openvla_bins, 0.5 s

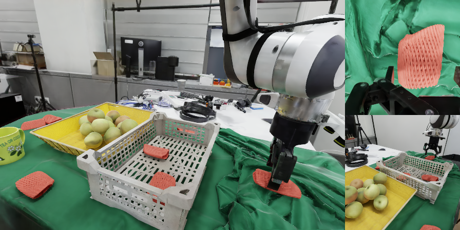R 248 155 421, -8 92 38, -45 31 -84, 86. Camera 357, 5 -94 -34

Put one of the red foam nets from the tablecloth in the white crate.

128 138 132 128 127 129 251
